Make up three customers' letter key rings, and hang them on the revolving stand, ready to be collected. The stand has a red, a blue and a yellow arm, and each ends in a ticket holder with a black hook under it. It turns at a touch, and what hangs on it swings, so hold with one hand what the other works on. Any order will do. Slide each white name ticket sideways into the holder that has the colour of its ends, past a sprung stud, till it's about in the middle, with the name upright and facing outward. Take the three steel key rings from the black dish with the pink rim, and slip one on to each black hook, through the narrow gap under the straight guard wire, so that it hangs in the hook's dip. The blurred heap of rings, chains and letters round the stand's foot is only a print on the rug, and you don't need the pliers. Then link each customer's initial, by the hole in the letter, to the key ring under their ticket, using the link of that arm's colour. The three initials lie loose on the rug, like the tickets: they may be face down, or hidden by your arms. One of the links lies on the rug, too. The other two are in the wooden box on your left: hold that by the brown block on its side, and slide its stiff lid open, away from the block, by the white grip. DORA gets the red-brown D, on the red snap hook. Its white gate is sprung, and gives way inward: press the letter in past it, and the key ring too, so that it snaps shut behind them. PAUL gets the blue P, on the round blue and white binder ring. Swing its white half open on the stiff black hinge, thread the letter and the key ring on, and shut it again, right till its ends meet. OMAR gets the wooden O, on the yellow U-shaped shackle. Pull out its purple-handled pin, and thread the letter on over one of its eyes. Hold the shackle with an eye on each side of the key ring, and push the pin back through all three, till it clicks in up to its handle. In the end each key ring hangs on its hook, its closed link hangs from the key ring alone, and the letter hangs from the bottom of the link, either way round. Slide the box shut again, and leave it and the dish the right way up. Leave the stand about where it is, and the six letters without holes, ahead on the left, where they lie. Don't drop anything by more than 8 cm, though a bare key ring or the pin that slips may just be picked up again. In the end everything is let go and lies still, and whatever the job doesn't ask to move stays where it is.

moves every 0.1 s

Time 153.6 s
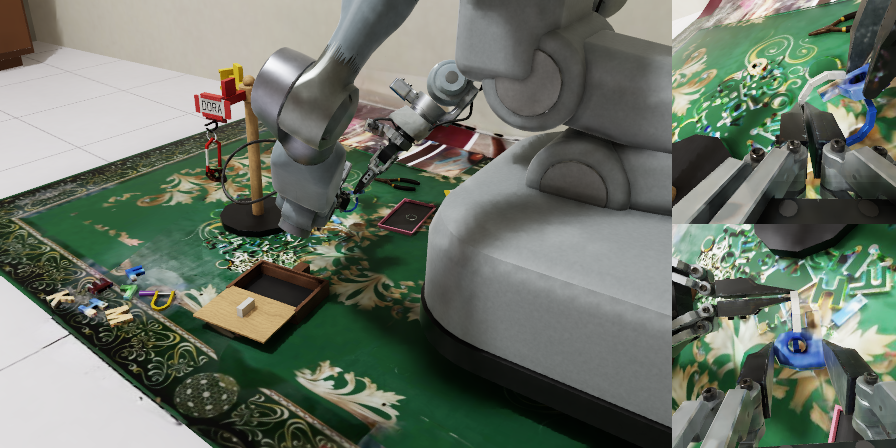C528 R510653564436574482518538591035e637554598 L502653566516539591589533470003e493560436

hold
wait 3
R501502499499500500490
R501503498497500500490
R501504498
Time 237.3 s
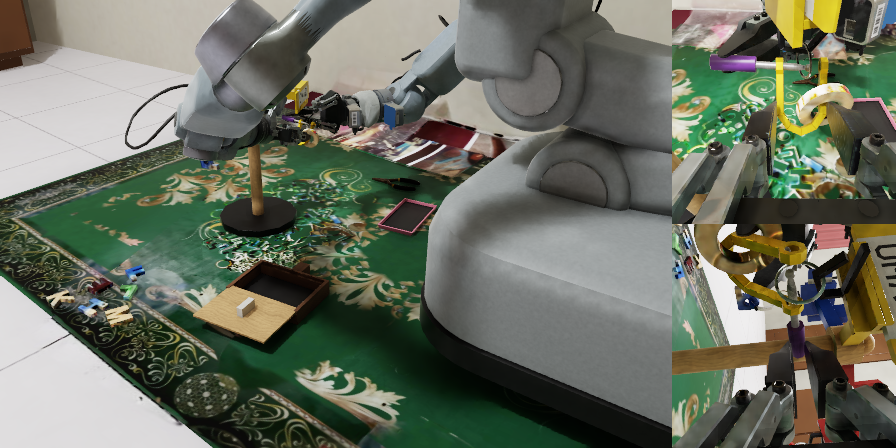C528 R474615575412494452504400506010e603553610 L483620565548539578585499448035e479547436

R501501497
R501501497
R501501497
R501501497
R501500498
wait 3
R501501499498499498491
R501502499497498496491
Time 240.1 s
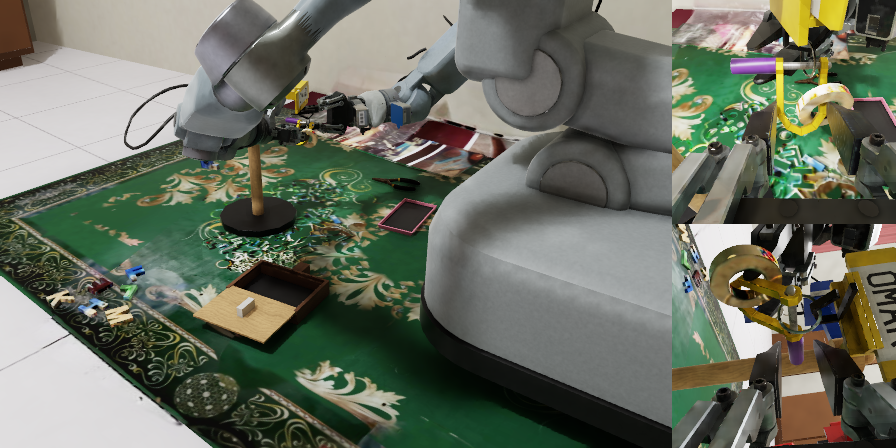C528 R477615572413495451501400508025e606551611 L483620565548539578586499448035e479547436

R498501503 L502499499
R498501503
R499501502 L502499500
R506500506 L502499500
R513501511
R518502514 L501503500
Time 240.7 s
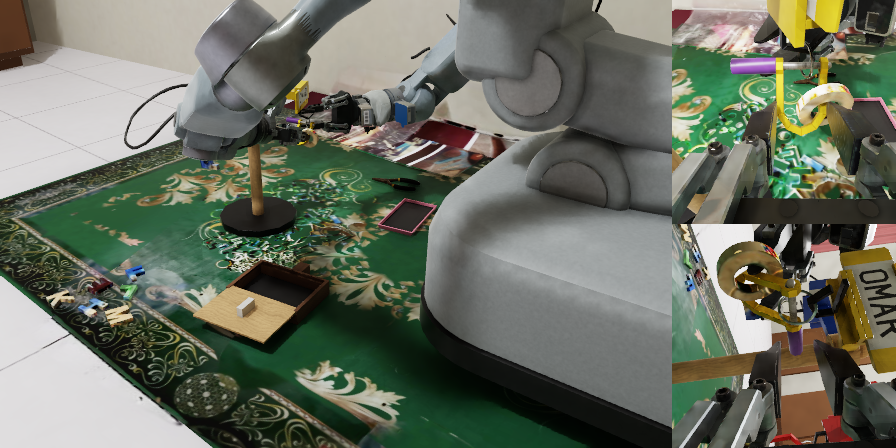C528 R481615575413495451501400508025e608551612 L483620565548539578585499448035e479547436

R518502512 L501506500
R510501507 L501506500500500500517
R502500503 L501504499500500500517
R499499501 L502503499500500500515
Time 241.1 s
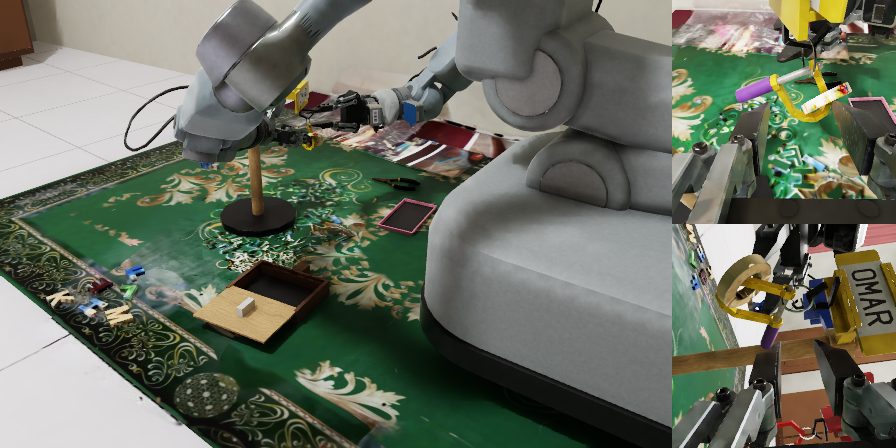C528 R485616576413496451500400508025e610549612 L483621565548539579585500448047e479548436

R499499502 L502503499499500500505
R499499502 L501502499
R499499502 L502501500
R499500502 L501502499
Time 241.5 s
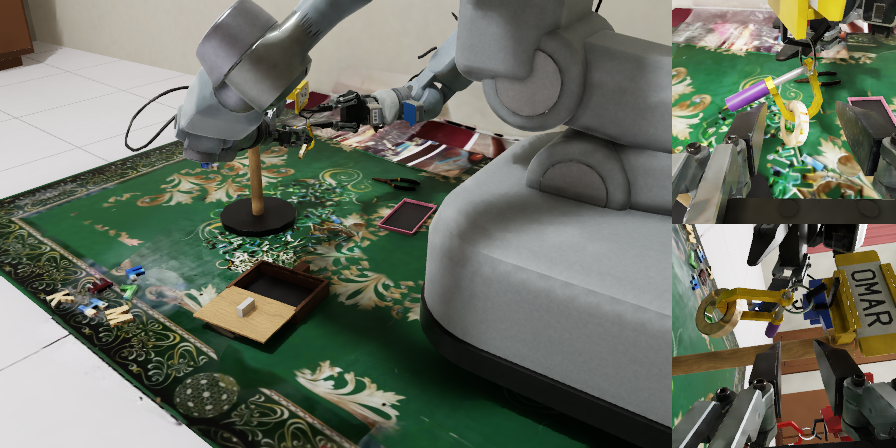C528 R485616576413496451500400508025e610549612 L483621565548539578585499448050e479548436

R499500502
R499500502 L501502499
R499500502 L497499494
R499500502 L495497490
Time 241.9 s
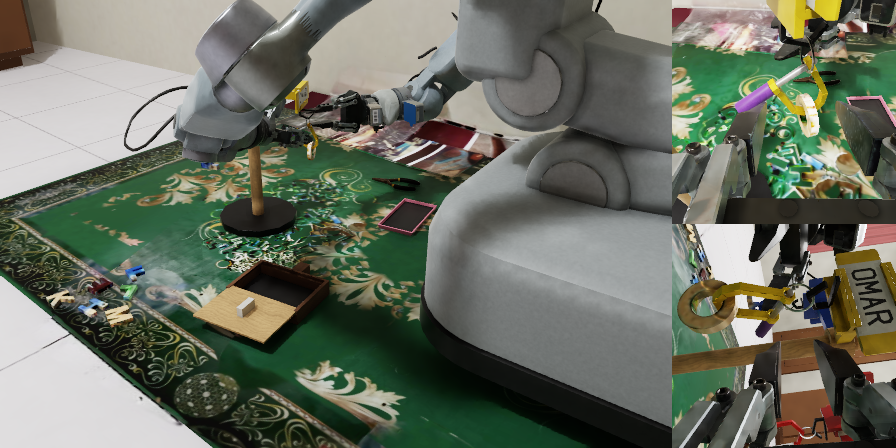C528 R485616577413496451500400508025e610549612 L483621563548540578585499448050e479547435

L493496489
L497498494
L498498495
L498498494
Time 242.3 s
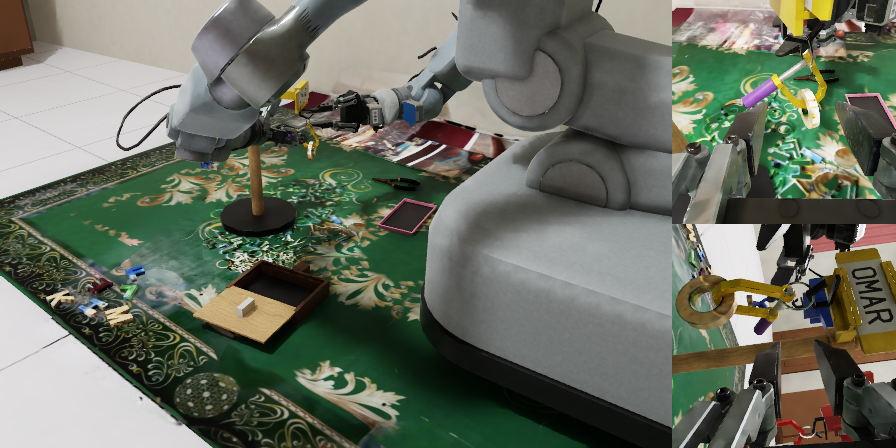C528 R485616577413496451500400508025e610549612 L481619561548540578585499448050e479546433

L497498493
L498498494
L498498494
L498499495
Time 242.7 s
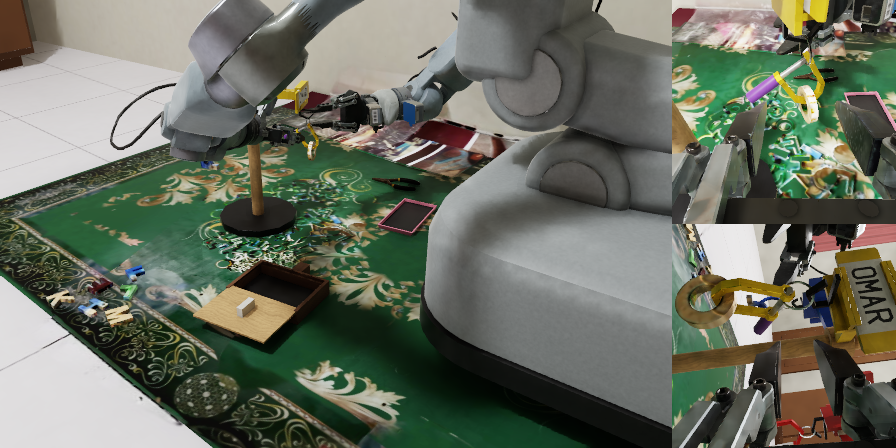C528 R484616577413496451501400508025e610549612 L479618559548540578585499448050e478545432

L499500497
L501501498
L501501499
L501501499
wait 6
R510502502499500498523 L497505486499500501490
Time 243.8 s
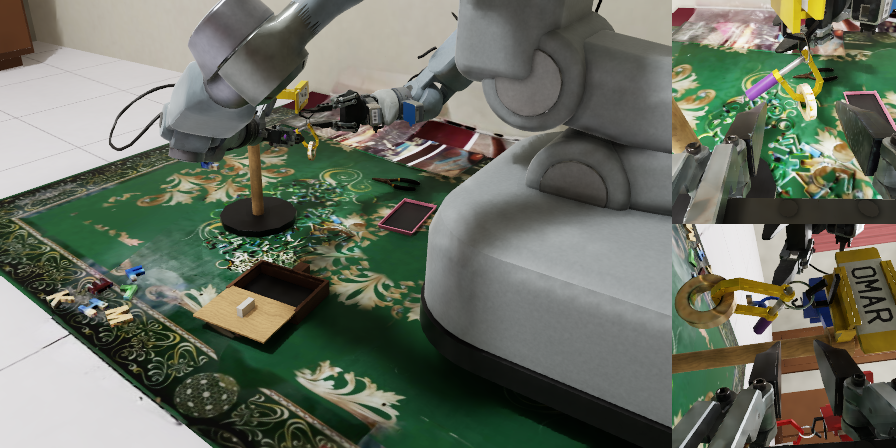C528 R485616577413496451501400508028e611549613 L479618557548540578585499448049e478544430

R520504505499501496523 L494510472497500502490
R527508505499501494516 L491514464495500503493
R520506500499500496505 L495509477496500502500
R519506494498500494500 L496508477497500502500
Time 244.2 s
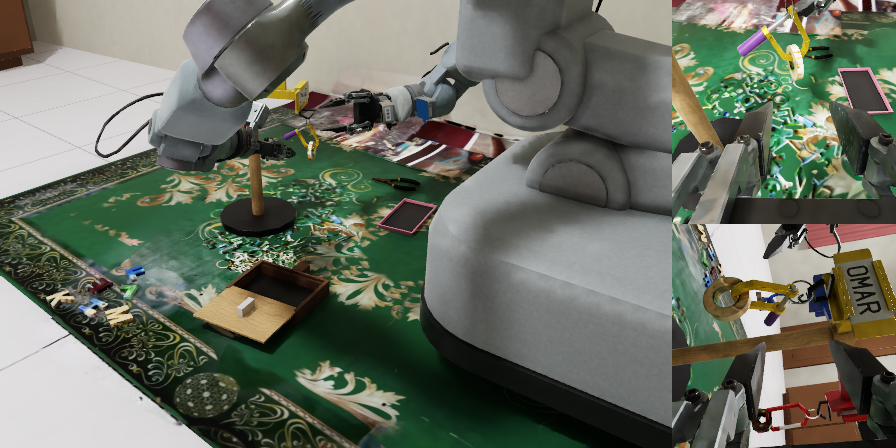C528 R492617580412500453495401509048e617545614 L476622546546545576586500448041e479540424

R522507491497501490500 L495510471496500502500
R526508489497502488500 L492513463495500503500
R518504490497501492500 L496508476497500502500
R516505486497500492500 L497508477496500501500
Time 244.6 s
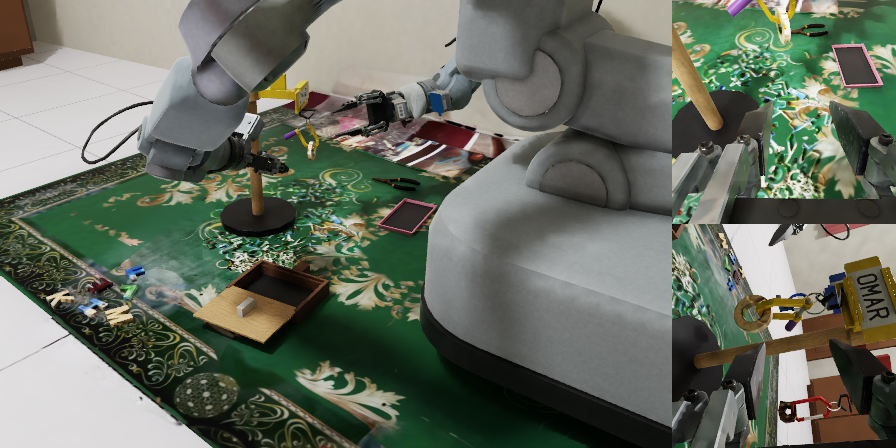C528 R500620578411510455482403513048e625540616 L473625535545550574586500449041e479536419

R518509485497501489500 L495510471496500502500
R522510483497502488500 L492513463495500503500
R516506486497501492500 L495510475496500502500
R511506483497500492500 L495509477496500502500
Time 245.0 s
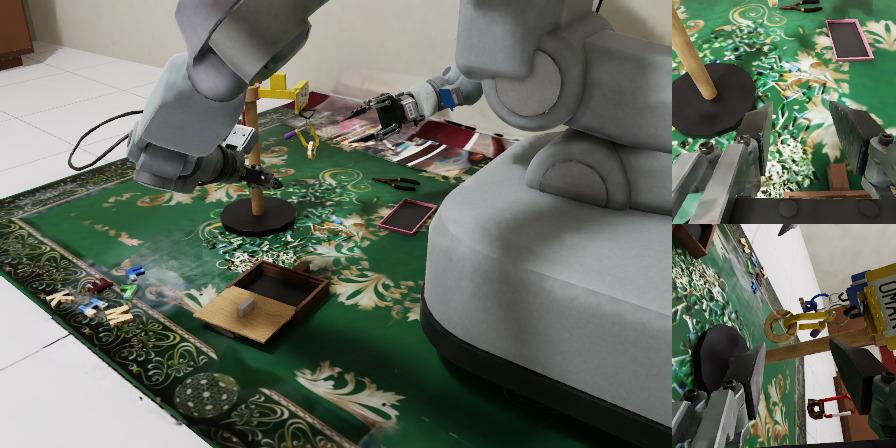C528 R505623574412520457471406517048e629537617 L471629525543555571586500449041e480533415

R510510481497501490500 L494510471496500502500
R512511477497502489500 L492513464495499503500
R510508482498501492500 L495510475496499502500
R505507481497500492500 L495509476497500502500
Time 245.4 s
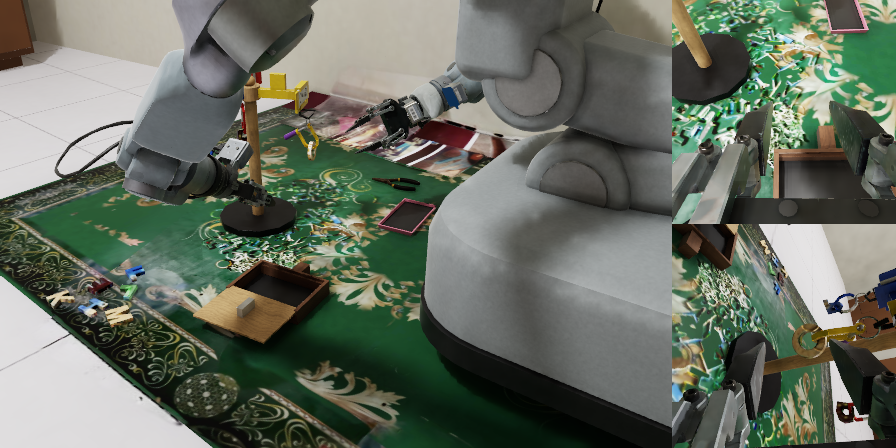C528 R508627567414531459458412521048e631535617 L468632513541561568586500449041e481529410

R502511480497501489500 L494511471497500502500
R500510475497502489500 L491515463495499503500
R500505480497501493500 L494511474496500502500
R498506480497500492500 L495511476496500501500
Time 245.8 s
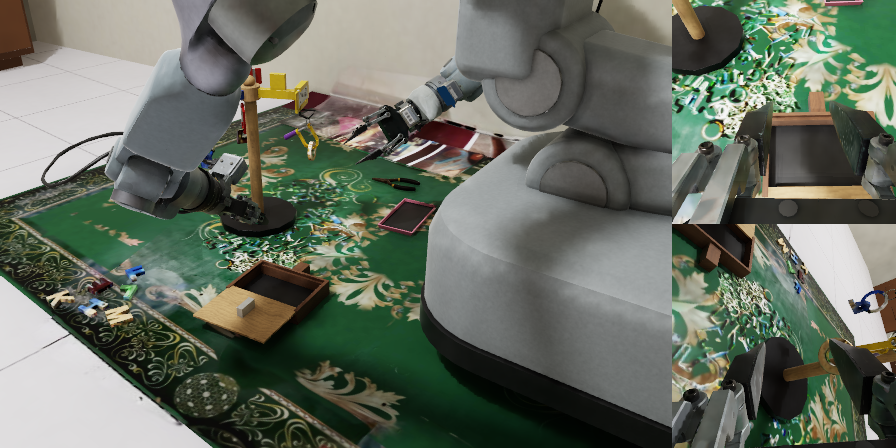C528 R508631561418541460447419526048e630536617 L465636502539565566586500449041e482526408

R496511479497501489500 L493513471496500502500
R492508475497502490500 L491516463494499503500
R495505482498501493500 L493512474496499502500
R495505483498501493500 L495512477497500502500
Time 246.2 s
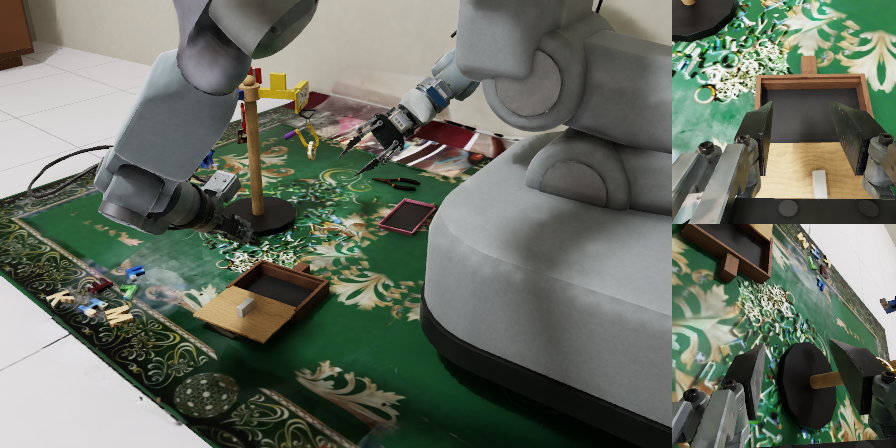C528 R506635554423551461437428530048e627540616 L463641491536569562586500449041e482524406

R492509482497502490500 L494516472496500502500
R489508476496501489500 L492519465494499503500
R491504485498500493500 L493514475496499502500
R491504486498501493500 L495515477496500502500
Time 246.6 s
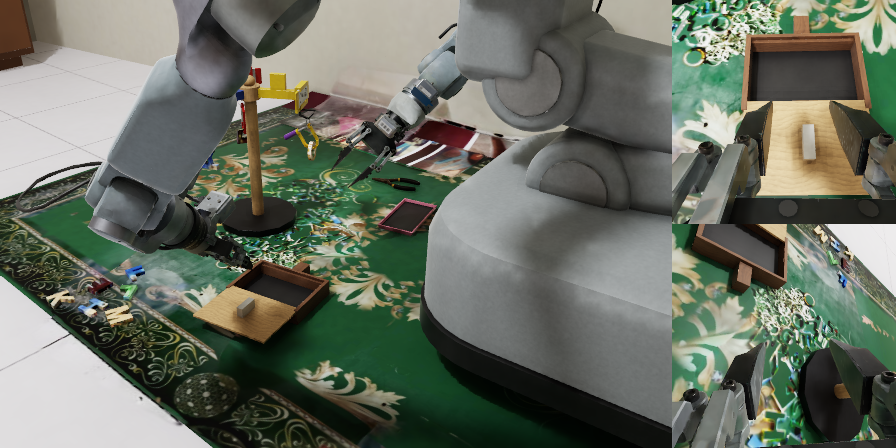C528 R503638547429558460430437533048e622543615 L460646481534574559586500450041e483524405

R490509484498502490500 L494519474496500502500
R487508479497502490500 L494523468495499502500e506509499
R491506487498501493500 L495517477496499502500e506508499
R489510484498502490500 L497507491
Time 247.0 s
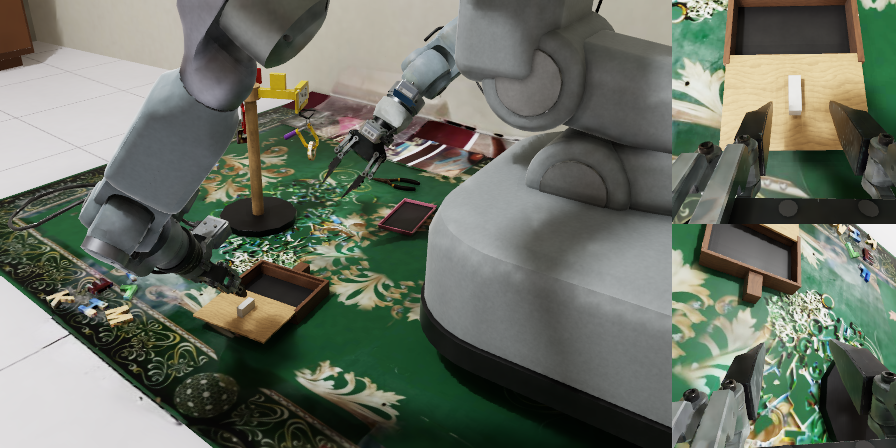C528 R499642540437567460422450538048e614549612 L458653471532578554586500450041e485526405

R485516479497503485500 L498501500
R486507480497501491500
R486510485498502490500
R487519481497503484500
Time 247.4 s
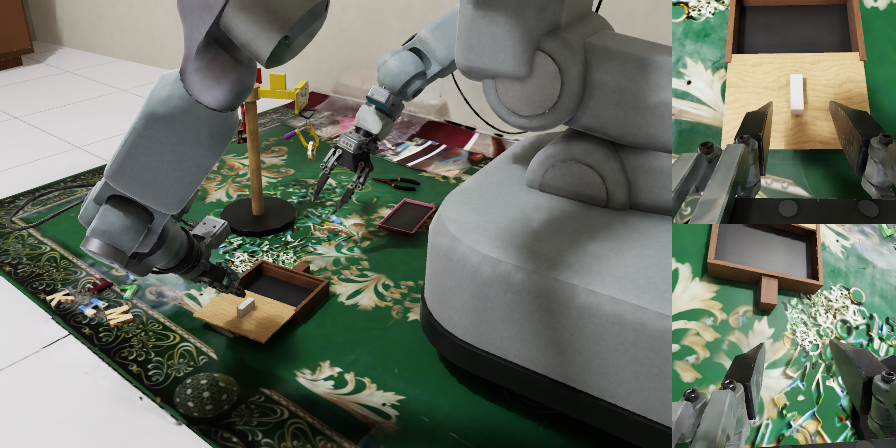C528 R494648532450576459416467543048e603554608 L458653471531578554587500450041e485527405

R486510482497502490500
R488512488498502491500
R493518487498503488500
R489514484497502489500
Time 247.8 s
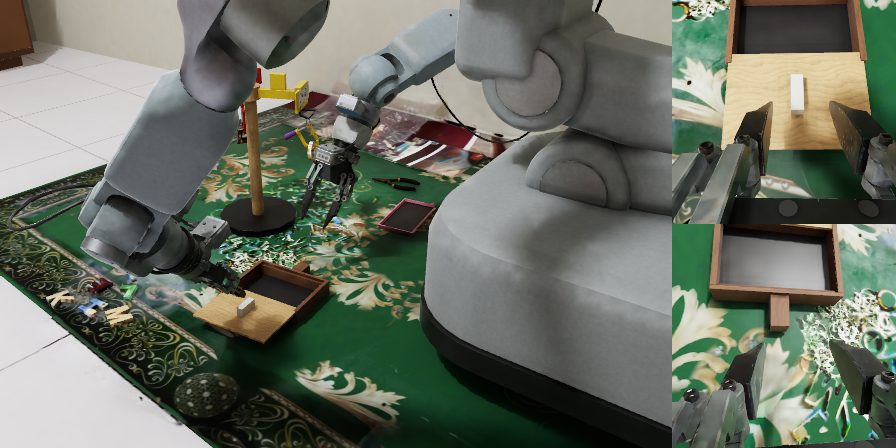C528 R489652525460581457413482547048e591559602 L458653471531578554587500450041e485527405

R494509493499501494500
R496509497500501495500
R498510493499501494500
R496509492498501494500
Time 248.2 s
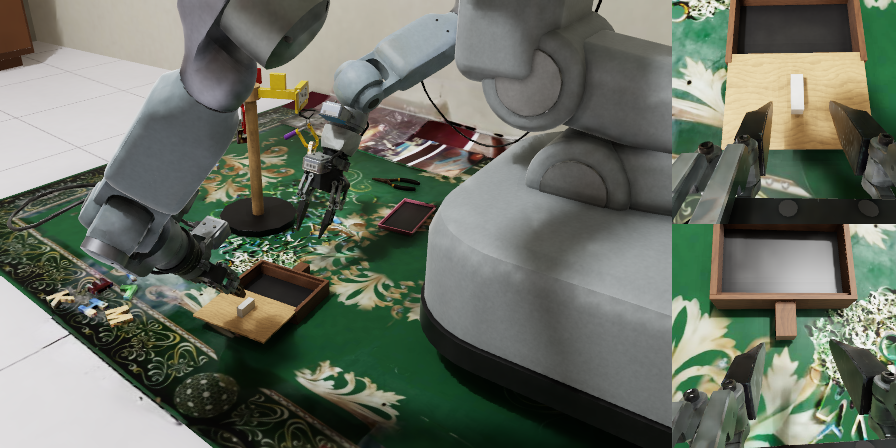C528 R487656522466583456413490548048e585560598 L458653471531578554587500450041e485527405

R498508495499501495500
R498507497499501496500
R499505495499501497500
R498505496499501497500 Le504504499
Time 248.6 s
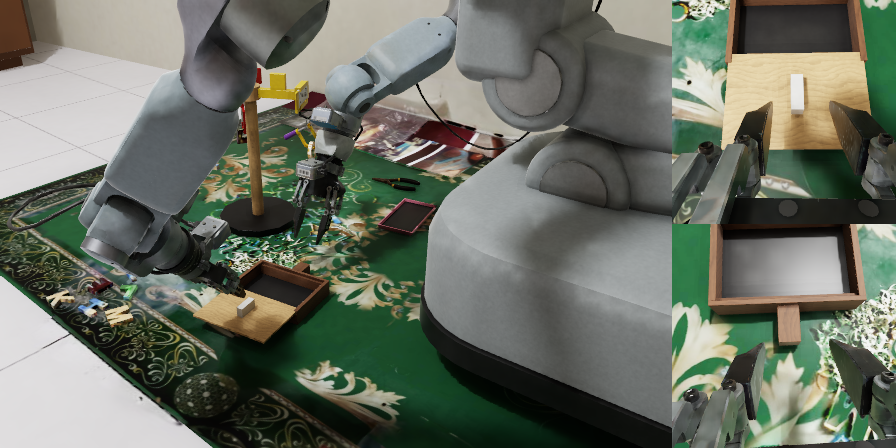C528 R486658520470585456414496550048e581561595 L458653471531578554587500450041e485527405

R499506495499500496500 Le504504498
R499505497500500497500
R500503499
R502501499
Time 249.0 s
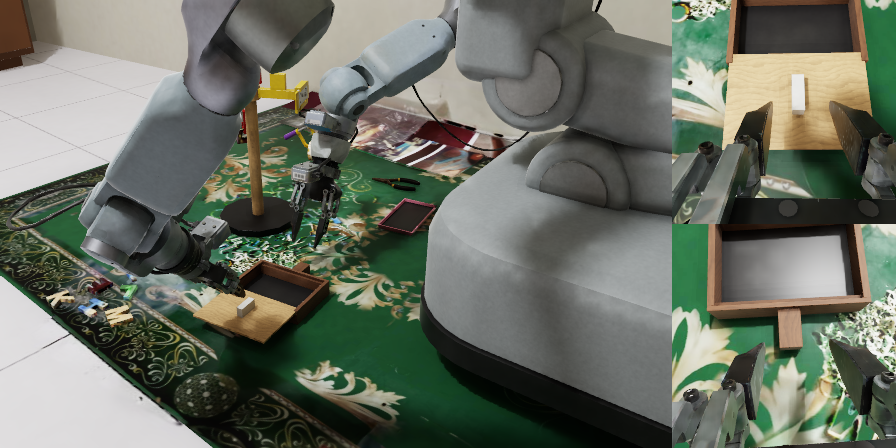C528 R485659519472585456414498550048e579562594 L458653471531578555587501450041e486528404

R502501499
R502501499
R502501499
R502501499
R502501499
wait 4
R498511494 L503509506
R496519490 L506517510
R498517492 L506514510
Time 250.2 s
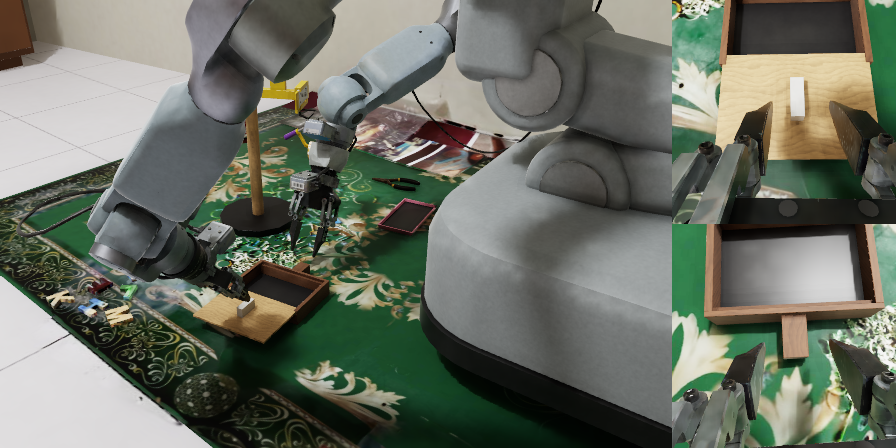C528 R485664516473585455413499550048e577563590 L460657474532578554586500450041e486531406

R498514496 L503512506
R496513496 L501511506
R497513494 L503511508
R498512496 L502509506
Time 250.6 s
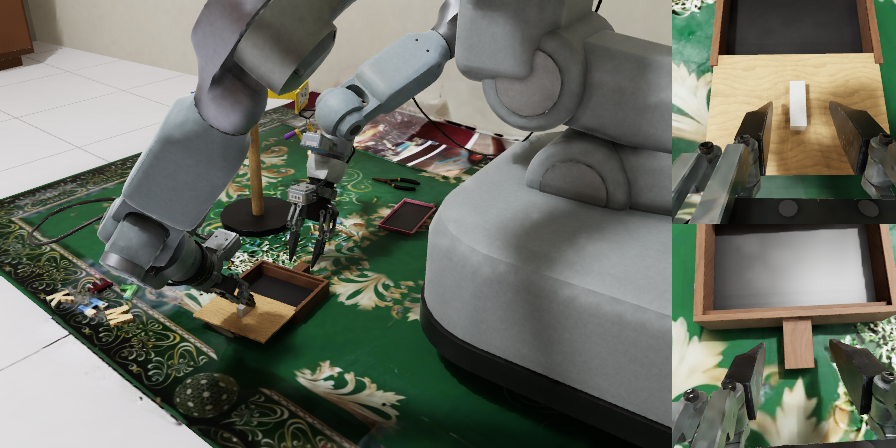C528 R484669514473585455413499550048e575564587 L461661476531578554587500450041e486534409

R499507499 L500505503
R498505499 L500504503
R498506499 L500505503
R498507498 L501506504
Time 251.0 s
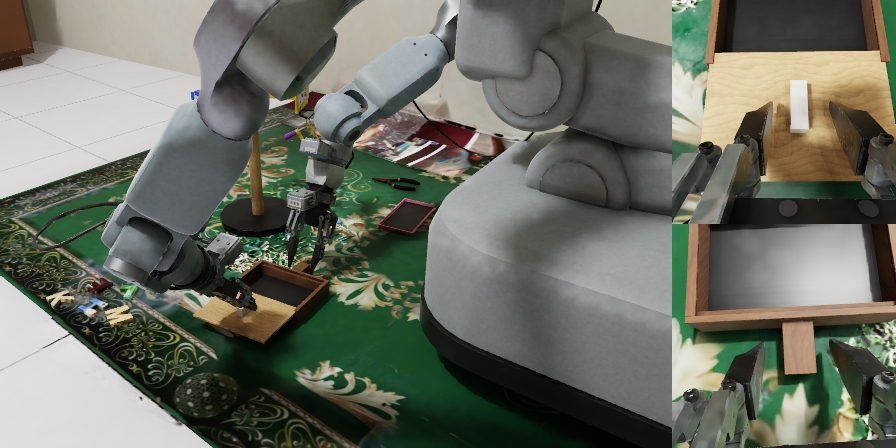C528 R483671513473585455413499550048e574565585 L462664477531578554587500450041e487536410

R499508498e493498498 L501506504
R498507498e493498498 L500505504
R498504501500500500460 L500503503500500500460
R497501502500500500460 L499501502500500500460e503504500
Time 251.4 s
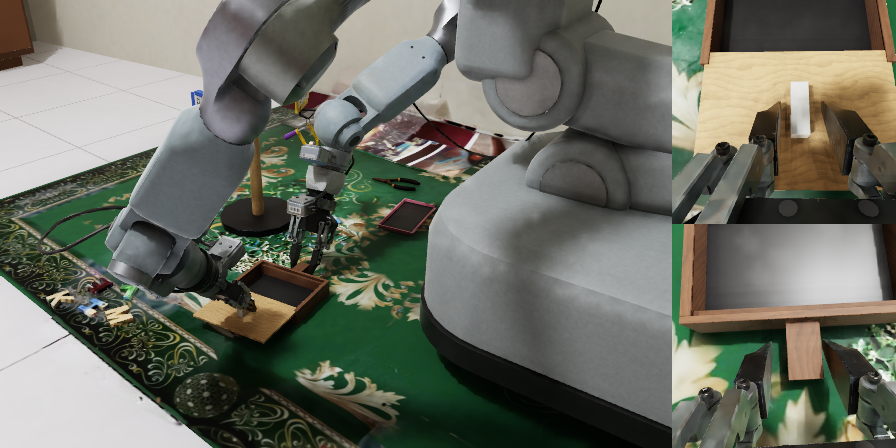C528 R483673512473585455413499550030e573565584 L462665478531578554586500450020e487538411

R498499502500500500463 L499500501501500500472e503503500
R498499500500500500479 L499499501501500500489
R499499500500500500479 L499499501500500500489
R499499500500500500479 L500499501500500500489
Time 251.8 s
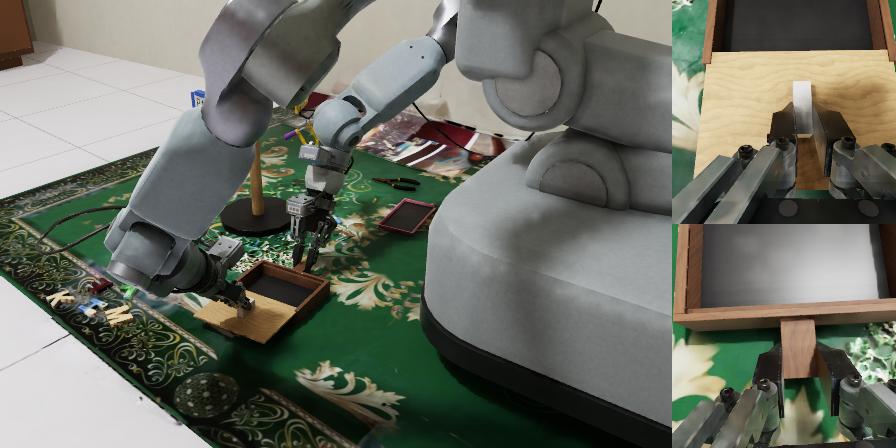C528 R483674513473585455413499550022e572565584 L462665478532578554586500450012e487539411

hold
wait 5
L504500509
L509500518
L513500523
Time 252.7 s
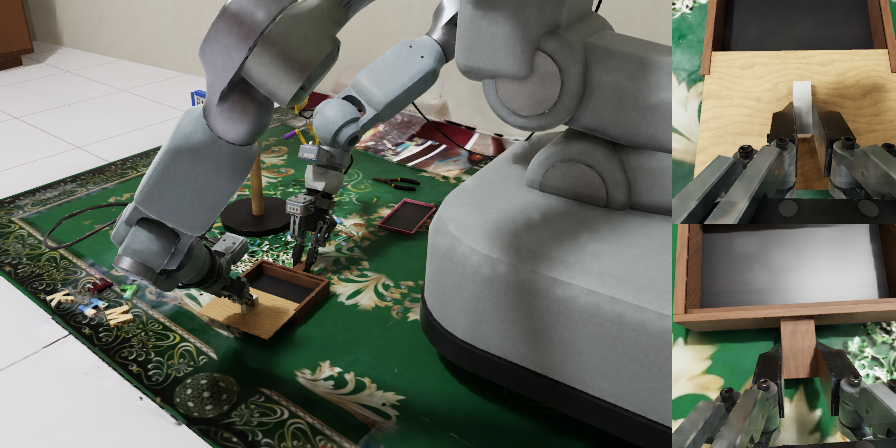C528 R483673513473585455414499550022e572565584 L464665481531578554587500450012e487538411

L514500524
L515500524
L515500525
L514500523
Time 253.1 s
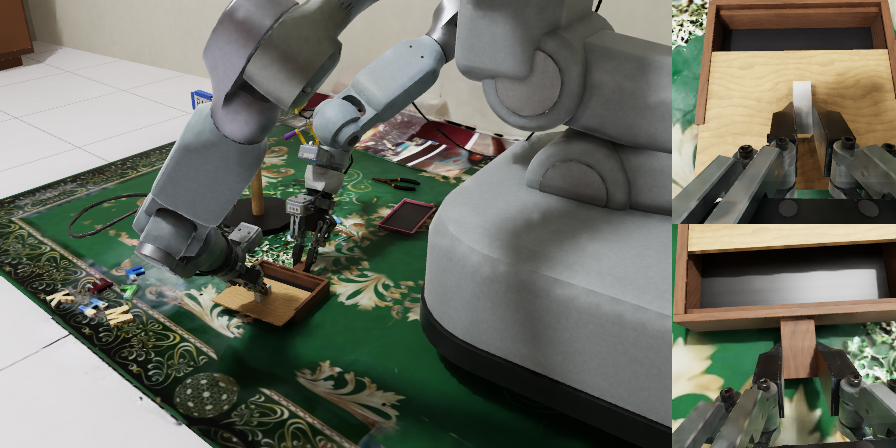C528 R483673513473585455414499550022e572565584 L468665489531578554587500450012e488539411

L511500519
L509500515
L506500510
L505500509
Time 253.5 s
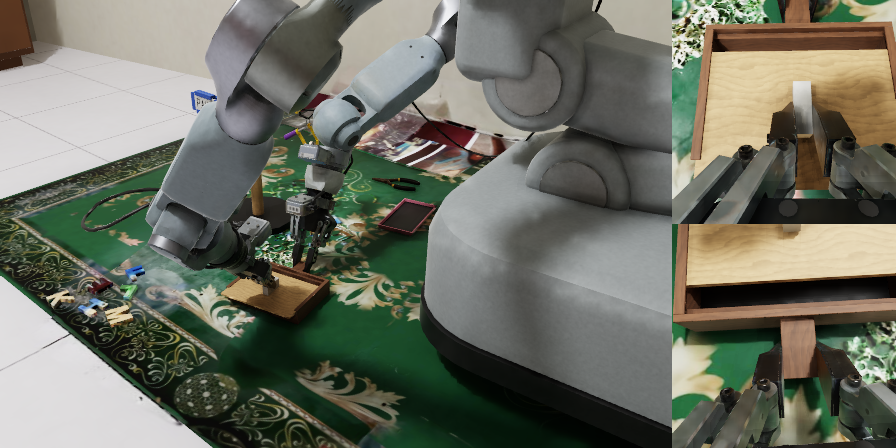C528 R483673513473585455414499550022e572565584 L471665494531578554587500450012e488540412

L505500508
L506500509
L505500509
L505500509
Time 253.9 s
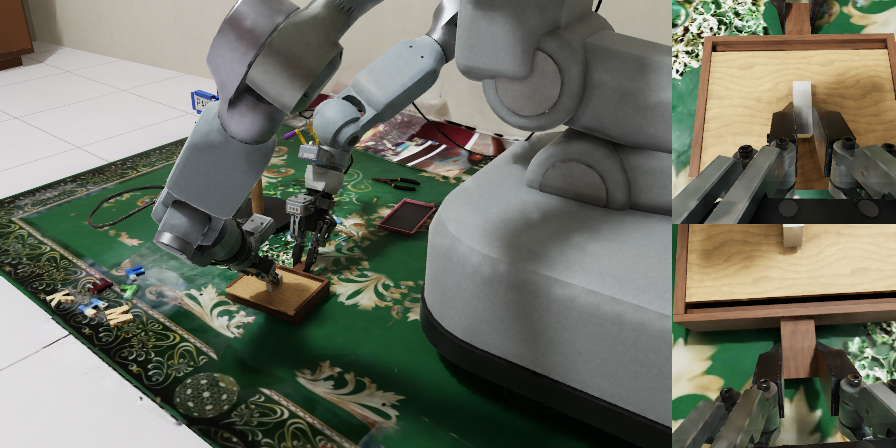C528 R483673513473585455414499550022e572565584 L473665497531578554587500450012e488540412

L505500509
L504500507
L503500505
L501500503
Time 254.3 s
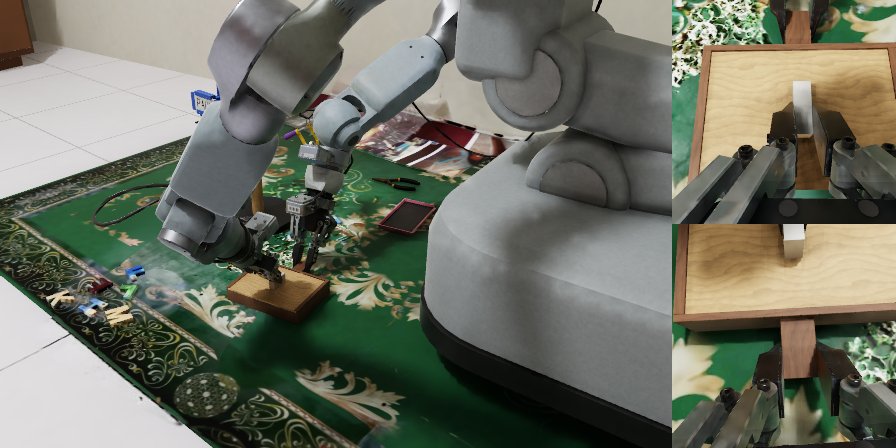C528 R483673513473585455414499550022e572565584 L474665498532578554587500450012e488541413

L501500503
L501500503
L501500503
L501500503
L501500502
L501500502
R500500500500500500527 L501500502500500500529
R500500500500500500527 L501500502500500500529
R500501501501500500523 L501500502500500500524
R501503505501501500508 L499501499500500500508
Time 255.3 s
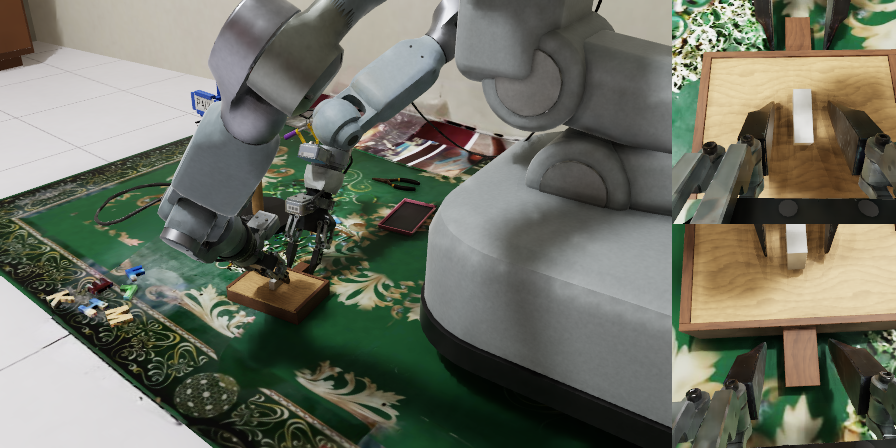C528 R482673512473585455413499550047e572565584 L474665500532578554586500450039e488541413

R501503504 L499500498
R501503504 L498501498
R500502504 L498501497
R500502505 L498500497
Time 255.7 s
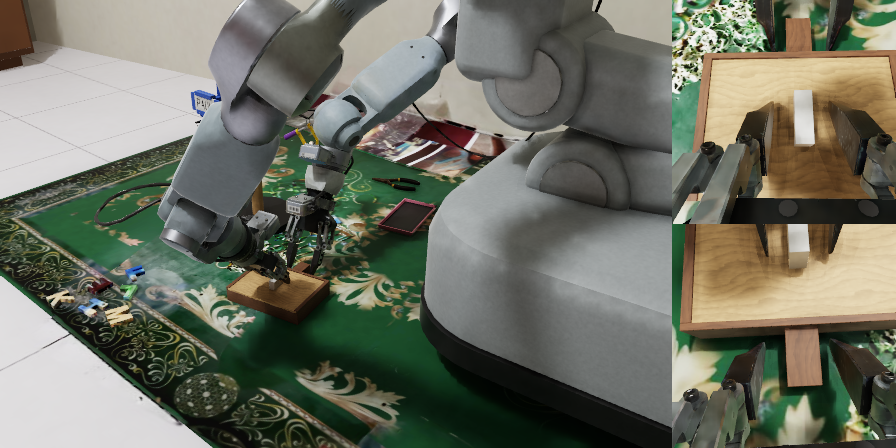C528 R483673511473585455413499550048e573565585 L474665500532577555586500450040e488541412

R502489507 L497488495
R503476509 L496477492
R508468511 L501472485
R513465510 L511473480
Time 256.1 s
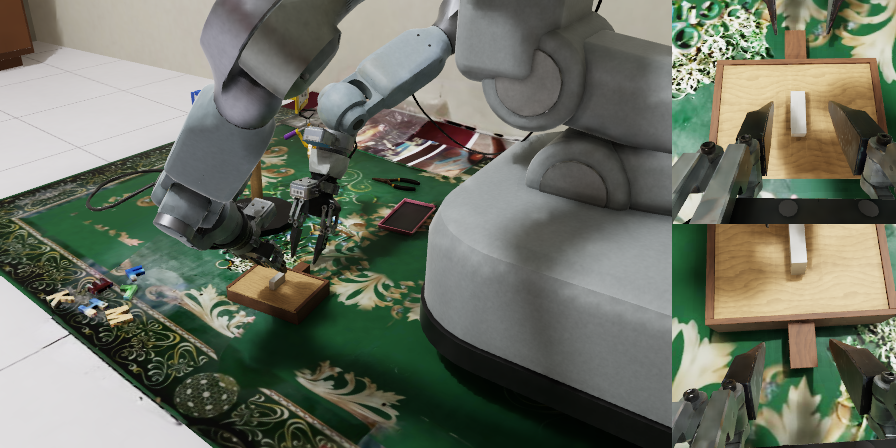C528 R486664514473585455414499550048e577563591 L474657496531578555587500450040e487534407

R522466510 L519476475
R524465509 L523478473
R514479506 L519484479
R504493502 L514490485
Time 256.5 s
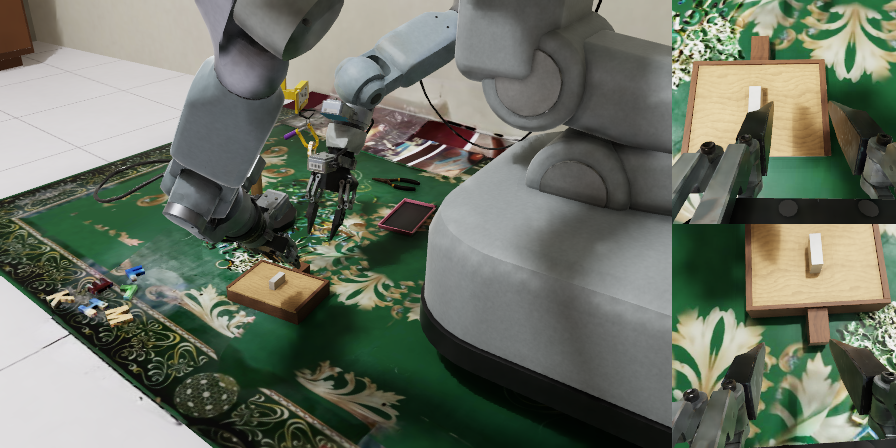C528 R493653516472585455413499550048e584560599 L481649487531578555587500450040e488523399

R500500503e495495504 L509493491
R500502504e495495505 L507495491
R499502506 L505496492
R500502505 L505496492
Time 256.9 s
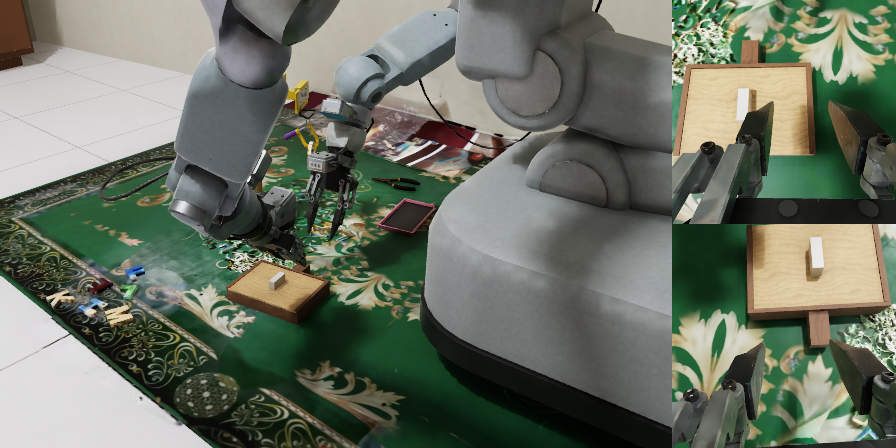C528 R493653516472585454413499550048e583559599 L483647485532578555586500450040e489519397

R500502505 L504496492
R500503505 L505496492
R500503505 L504498493
R500503505 L502499495
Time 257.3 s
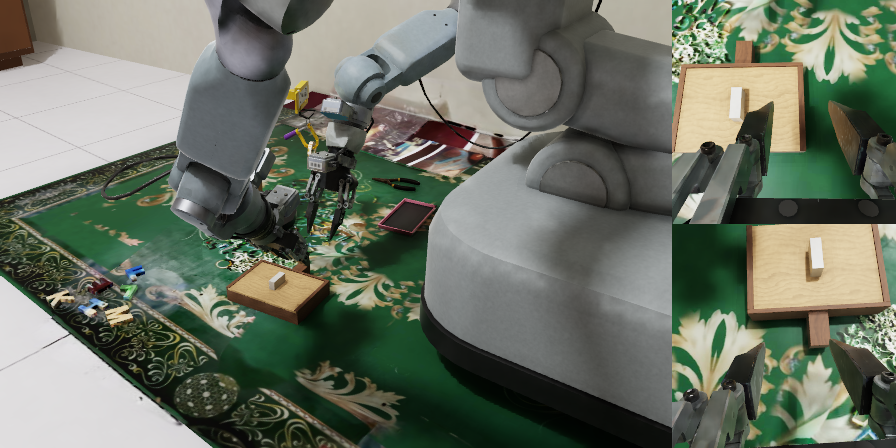C528 R493653516472585454413499550048e583559600 L485645483532578555586500450040e489517396

R500503505e496497503 L501500497
R500503505e496497503 L500500497
R500502505 L500501497
R500502504 L500501497
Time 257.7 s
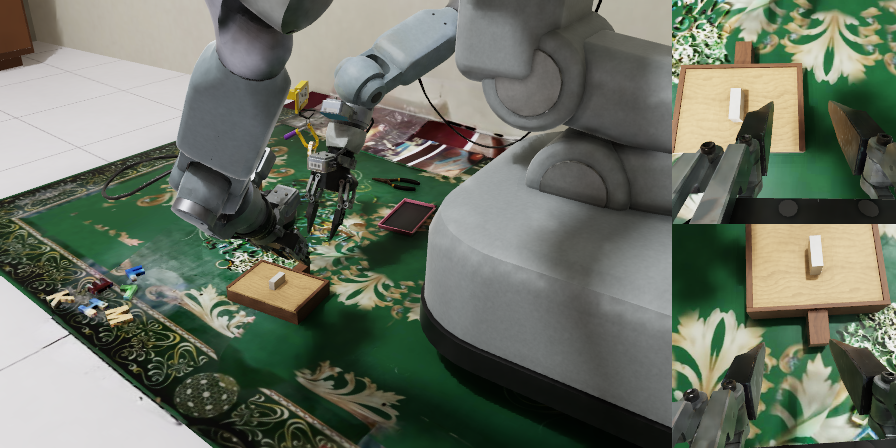C528 R493653516473585455414499550048e582558600 L485645483532577555586500450040e489517396

R500502503 L500501497
R500501502 L500501497
L500501497
L499500498
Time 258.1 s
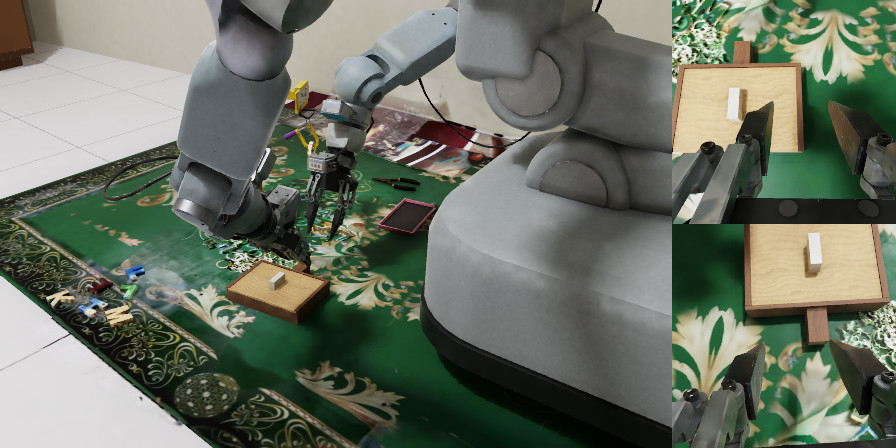C528 R493653517472585455414499550048e582558600 L485645483532578555586500450040e489517396

L499500498
hold
hold
hold
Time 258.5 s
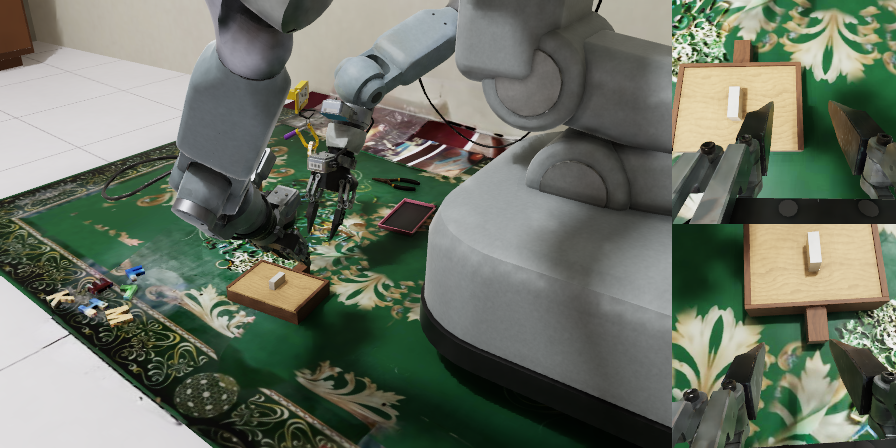C528 R493654517472585455414499550048e582558600 L485645483532578554586500450040e489517396

hold
hold
hold
hold
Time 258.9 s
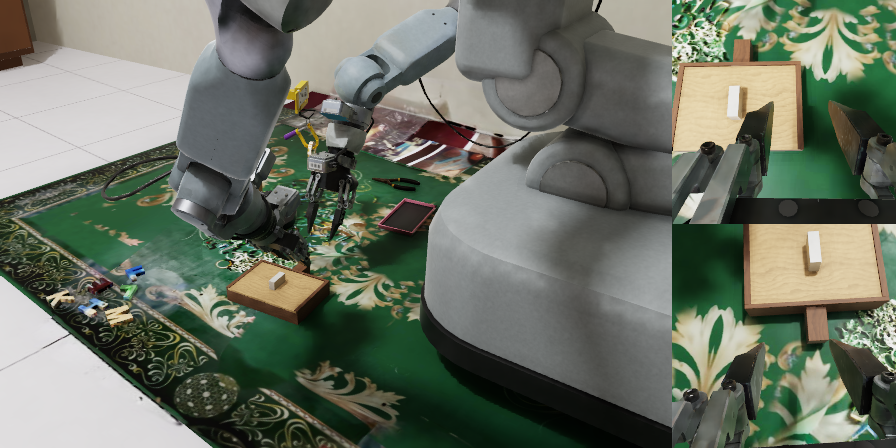C528 R493654517472585455414499550048e582558600 L485645483532578554586500450040e489517396

hold
hold
hold
hold
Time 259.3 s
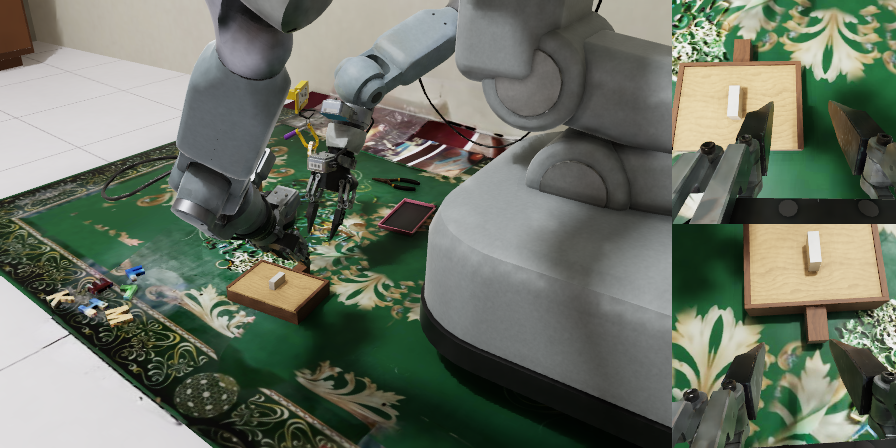C528 R493654517472585455414499550048e582558600 L485645483532578554586500450040e489517396

done
